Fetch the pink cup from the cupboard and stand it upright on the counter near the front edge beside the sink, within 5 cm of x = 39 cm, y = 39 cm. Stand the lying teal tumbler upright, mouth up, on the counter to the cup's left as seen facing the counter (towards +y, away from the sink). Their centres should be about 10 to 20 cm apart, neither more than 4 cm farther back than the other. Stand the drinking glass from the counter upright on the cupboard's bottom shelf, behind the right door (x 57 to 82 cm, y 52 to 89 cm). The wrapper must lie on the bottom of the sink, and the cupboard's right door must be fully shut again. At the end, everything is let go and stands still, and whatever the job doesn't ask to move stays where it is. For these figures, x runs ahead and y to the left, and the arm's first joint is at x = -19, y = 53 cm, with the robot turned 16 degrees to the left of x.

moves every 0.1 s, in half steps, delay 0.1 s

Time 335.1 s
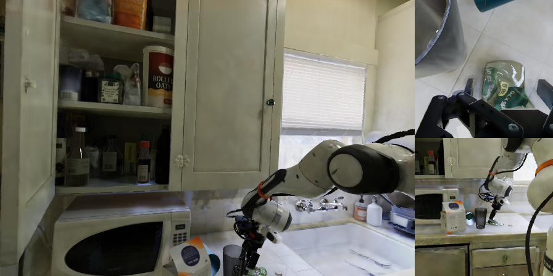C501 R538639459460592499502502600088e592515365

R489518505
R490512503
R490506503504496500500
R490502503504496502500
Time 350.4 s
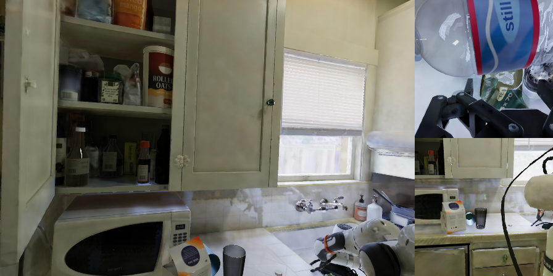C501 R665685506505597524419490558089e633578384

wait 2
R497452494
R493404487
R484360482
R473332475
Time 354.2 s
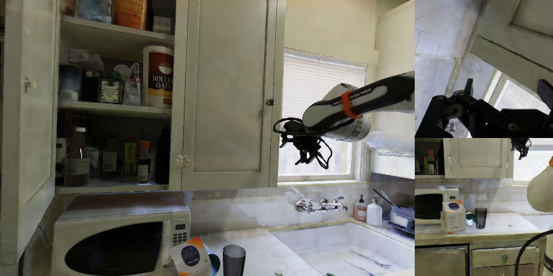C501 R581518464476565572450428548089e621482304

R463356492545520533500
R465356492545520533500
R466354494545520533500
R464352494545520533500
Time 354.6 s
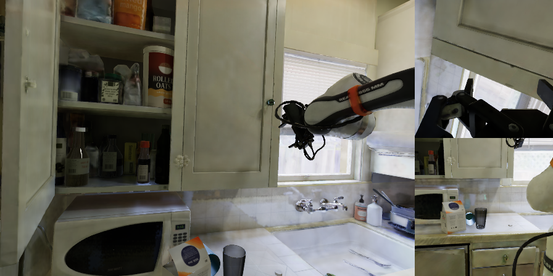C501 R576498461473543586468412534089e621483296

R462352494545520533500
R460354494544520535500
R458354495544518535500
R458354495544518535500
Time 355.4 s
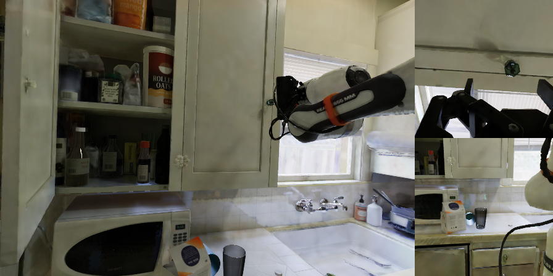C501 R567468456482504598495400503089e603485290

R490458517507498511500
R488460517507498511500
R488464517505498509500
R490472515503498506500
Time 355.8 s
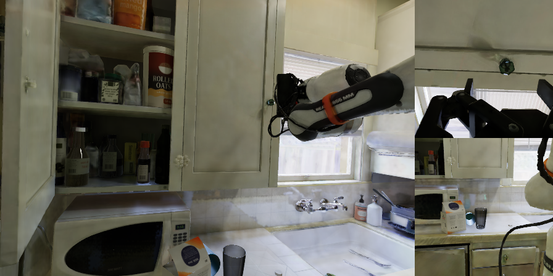C501 R568465456483502598498400501089e602485291

R493482511
R495490508
R498498504
hold
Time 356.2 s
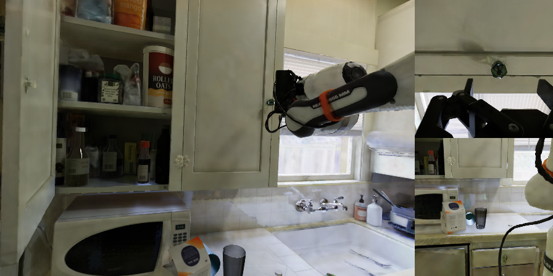C501 R567462458482500598500400500089e602485293

R500502496
R501502494
R501502494
R501502494
R501502494
R501502494
R501502494
R500502496
R500504496
R500506498
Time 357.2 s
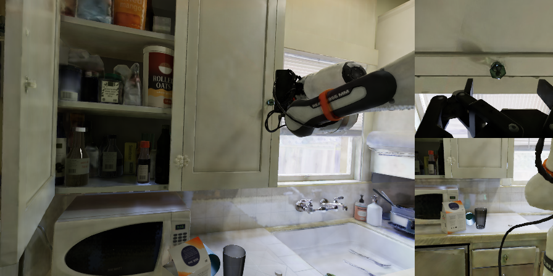C501 R566461458482500598500400500089e602485293

R500506498
R500504498
hold
hold
hold
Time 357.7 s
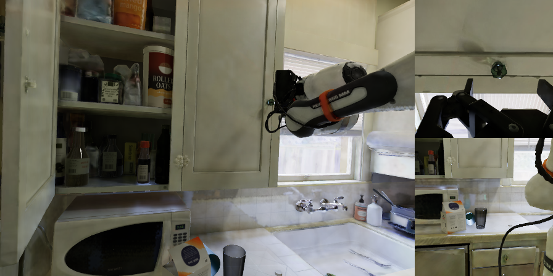C501 R566462458482500598500400500089e602485293

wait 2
R500500522500500500469
R497500544500500500469
R497500562500500500472
R496494572502498500481
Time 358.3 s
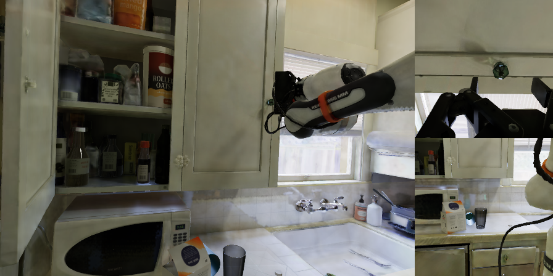C501 R566463459482501598499400501072e601485294

R496488570502498502490
R498482554
R497480546
R496478540
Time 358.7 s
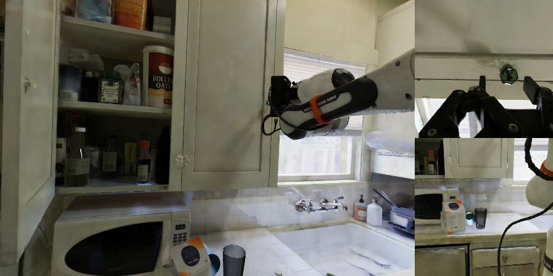C501 R566465466482502598500400502058e600484301

R494480538
R494480538
R496482536
R498482536
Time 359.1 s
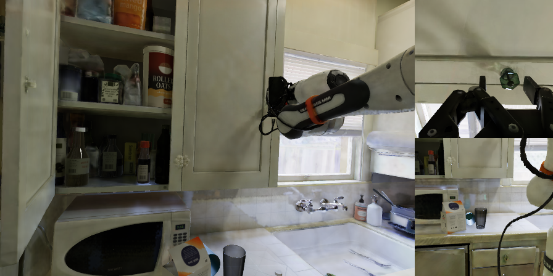C501 R565464469482502598499400502058e599484304

R498482534
R501480528
R502480520
R502480516
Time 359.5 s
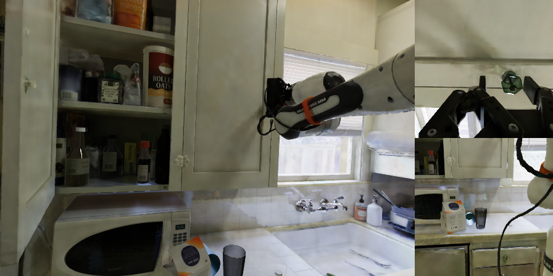C501 R564464472482502598499400502058e599484307

R500480514
R501482512
R503482512
R503486512
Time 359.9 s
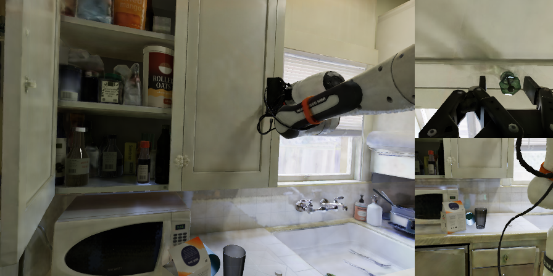C501 R564463472482501598500400501058e599484308

R503490510
R499496506
hold
hold
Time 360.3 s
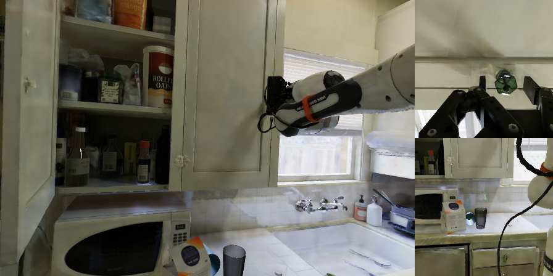C501 R565462474481500598500400500058e600484309

hold
hold
hold
hold
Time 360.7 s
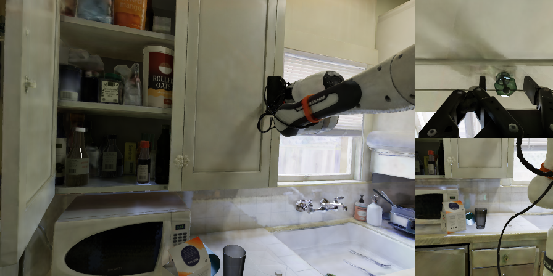C501 R564462474481500598500400500058e600484310

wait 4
R502502498500500500460
R502502498500500500460
R502502498500500500460
R502502498500500500460
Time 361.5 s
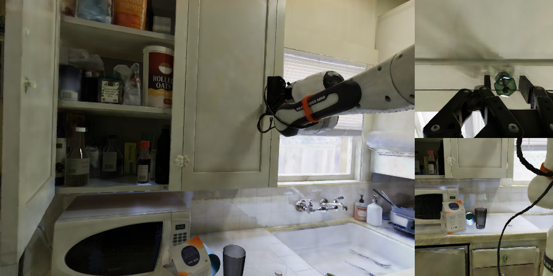C501 R564462474481500598500400500041e600484310

R502502498500502500464
R502500498500502500469
R502500498500502500469
R502500498500502500469
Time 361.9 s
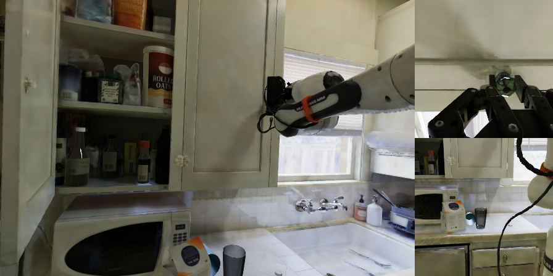C501 R564462474481500598500400500032e600484310

hold
hold
hold
hold
R507500473
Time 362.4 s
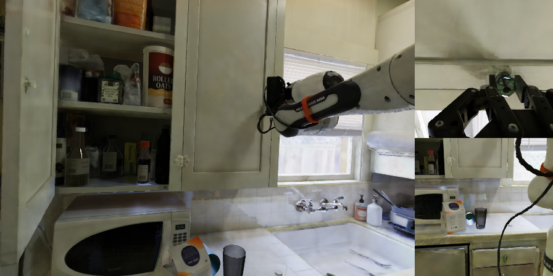C501 R564462474482500598499400500032e599484309

R512500445500502502490
R515500417500504502490
R517500401500506502490
R514500391498506504490
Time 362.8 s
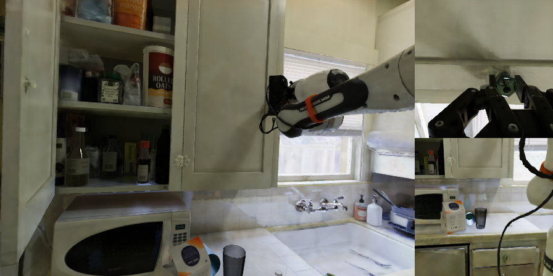C501 R566462468483500598498400499032e599484303

R512500387498506504490
R507500384497506506490
R503500384497506506490
R496500385497506506490
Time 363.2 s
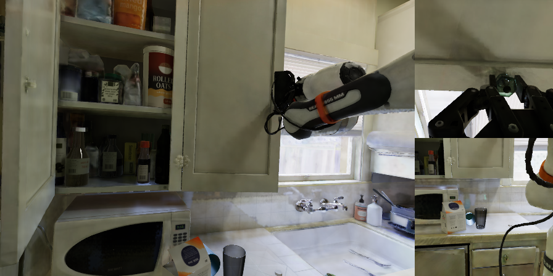C501 R567462454486499599497400498032e596487288

R493500385495506508490
R488500386495504508490
R484500386495504510490
R478500387497502510490
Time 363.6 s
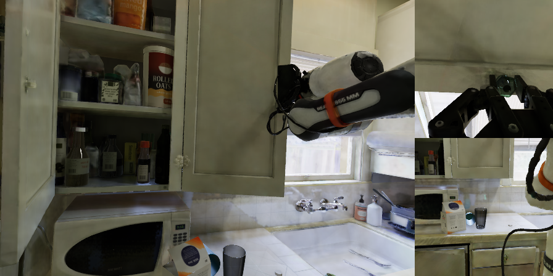C501 R567462439490499600496400498032e592493273

R474500389497502510490
R470500390497502510490
R465500394497502510490
R461500395497502510490
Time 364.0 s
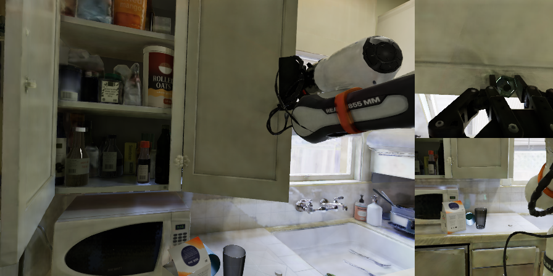C501 R564462424493499600495400498032e588502260

R459500397497502510490
R453500398497502510490
R449500400497502510490
R444500401497502510490
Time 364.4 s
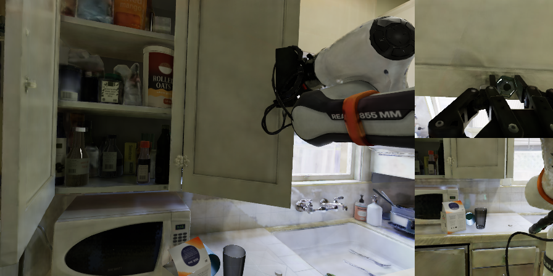C501 R558462411497499600495400499032e585514250

R440498403497502510490
R438498407497502510490
R433498410497502510490
R431498414497500512490
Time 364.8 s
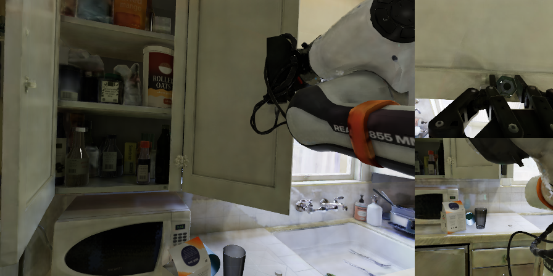C501 R551462398500498600495400498032e581526242

R429498418495502511490
R446498442495500510490
R447498448495500510490
R451498454495498510490
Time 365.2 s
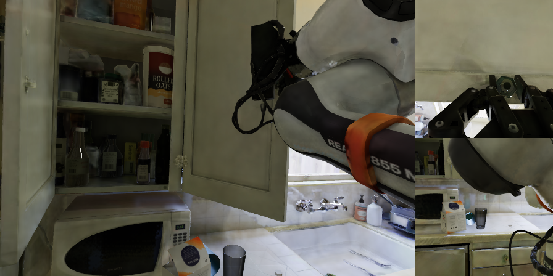C501 R543462387503497600495400497032e579535239

R450498456495498511490
R458498463493496511490
R458498465493494511490e515498494
R459498467493494509490e517492492
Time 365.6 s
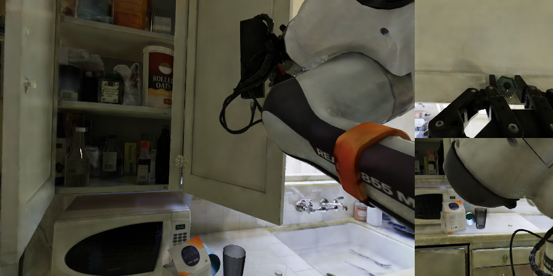C501 R538462383506497600495400497032e577539239

R459498469493494509490
R461498472493494509490
R461498472493494509490
R463498474493494509490
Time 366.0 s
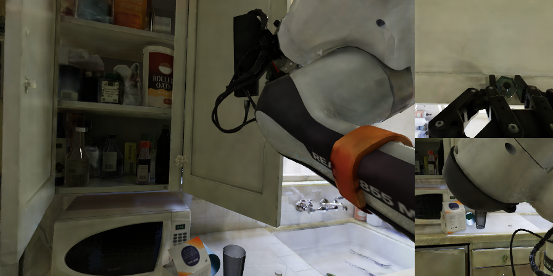C501 R535462380506497600496400497032e576540238

R463498474495494510490
R464498476495494510490e525478493
R470498479495496508490e529474493
R474498483493494507490
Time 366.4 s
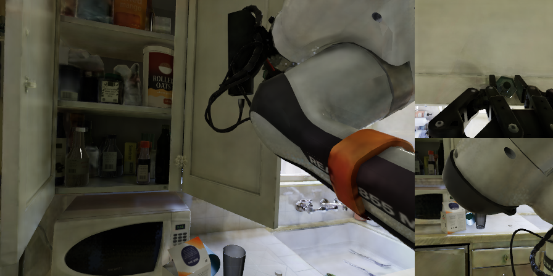C501 R533462378507497600496400497032e576541238

R477498485493492507490
R481500488491492507490
R481500490491492507490
R483500490491492507490
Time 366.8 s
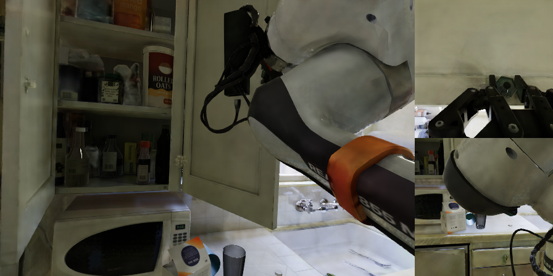C501 R532462378508496600496400496032e577541238

R483500490491492507490
R487500493491492507490
R492498497493494505490
hold
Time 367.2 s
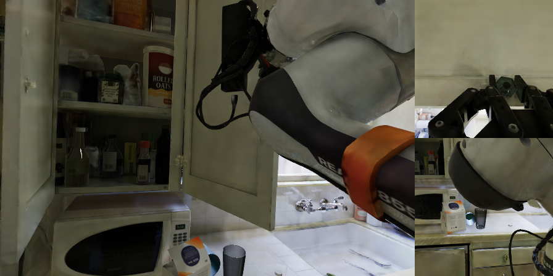C501 R530462376505499600499400499032e579539237

R504498504
R505498507
R504498504
R504498504
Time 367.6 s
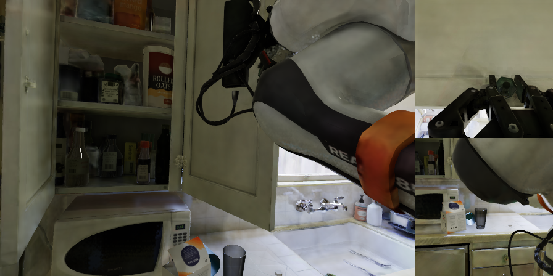C501 R529462376503501600500400501032e581537237

R504498504
R504498504
R504498504
R504498504
R504498504502502498540
R504498504502502498540
R502498504502502498540
R498498500502500498540
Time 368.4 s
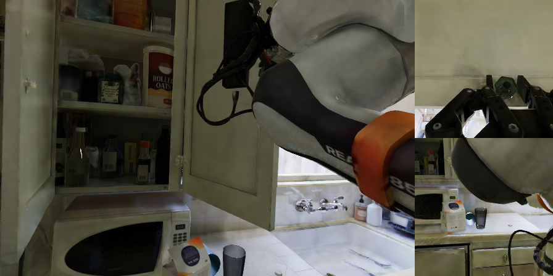C501 R530462377505501600500400501044e580537237

R493498491502498498540
R491496487502496498532
R491496487502496498523
R495500489502498498515
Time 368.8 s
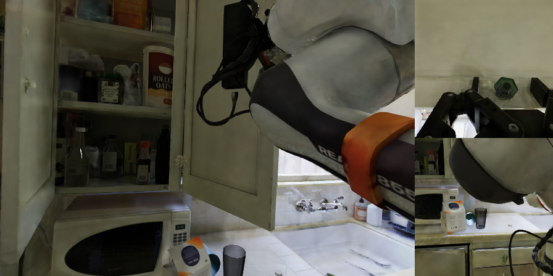C501 R530462377505501600500400501078e579537238

R499502494500498498506
R500502498
R502504500
R504504502
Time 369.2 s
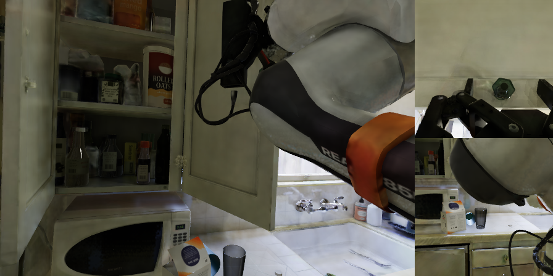C501 R529462376504500600500400500089e580537237

R504504502
R504504502
hold
hold
R499500470496496498500
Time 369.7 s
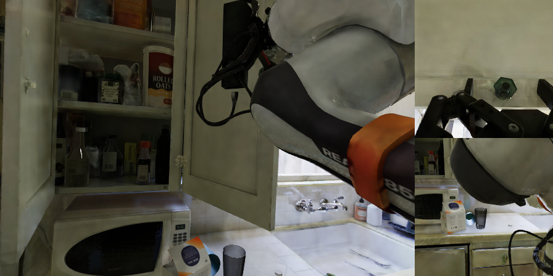C501 R530462376504500600500400500089e580537237

R497500439494494497500
R513512433482486496500
R537526434471482493500
R560540462459476489500
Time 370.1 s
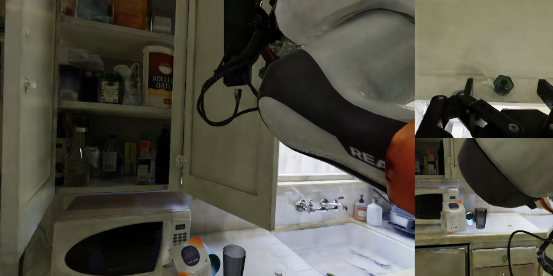C501 R529463370500503600497400503089e586537235

R573550492453472487500e642426489
R573560516447468486500
R567564529445466486500
R565562531445466486500
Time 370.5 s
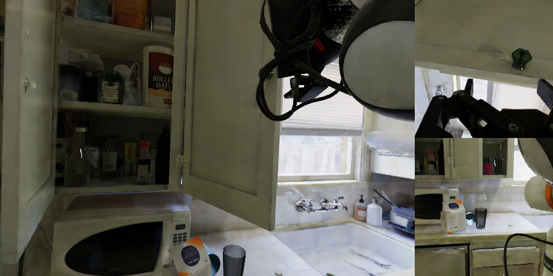C501 R540469366489523597490403521089e604531231

R563560529447466484500
R564556525449466484500
R564556521449468484500
R564556519449468486500
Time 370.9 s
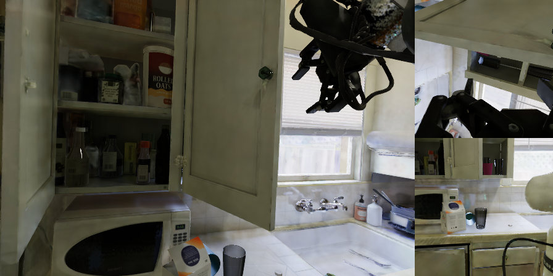C501 R551478371476547585477412542089e621520236

R564552519449468486500
R559548529451472491500
R554546538450476497500
R541546553453484505500
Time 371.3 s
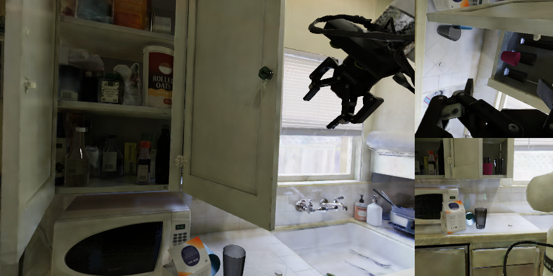C501 R562488374468566568465425557089e632512243

R527544563457490511500
R512540572462500518500
R502536577467506523500
R491530580473514527500
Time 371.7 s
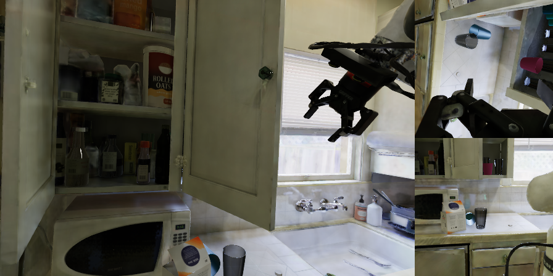C501 R566497384462576553466436569089e634504252

R486522587479522530500
R482520591482528534500
R482522593482532534500
R482524593484534536500
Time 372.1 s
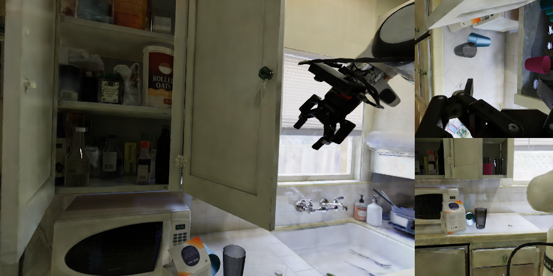C501 R563503396455575548480439577089e632498260

R484526593484536536500
R482526593484536536500
R482526593484536536500
R480524592484536536500
